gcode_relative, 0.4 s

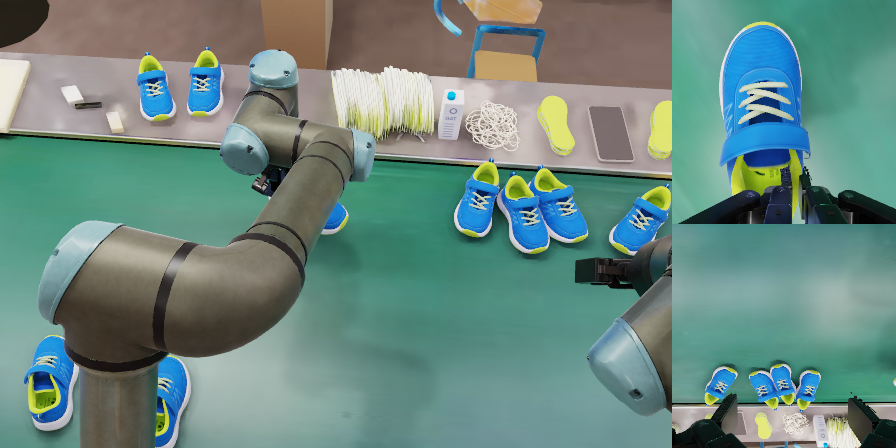R 370 -268 432, 46 2 -89, -1 100 2, 88. L 686 226 127, -3 2 -100, -87 49 4, 8. Camera -109 51 1213, 56 5 -83, 9 -100 0

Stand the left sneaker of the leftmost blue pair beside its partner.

T2 G91 G1 X-101.0 Y107.8 Z-14.1 A-0.1 B0.0 C32.7 S0.0
